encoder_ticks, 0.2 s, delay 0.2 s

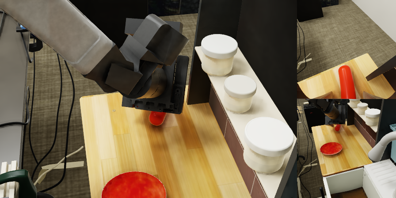R joints 23 101 46 11 -29 -30, 345 215 15, 39 69 -61, 90 -44 7, 59. Camera 218 -365 525, 14 76 -64, 98 -18 0
2310,3195,2574,2169,1717,1704,59

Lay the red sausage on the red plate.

2308,3195,2575,2173,1711,1699,2
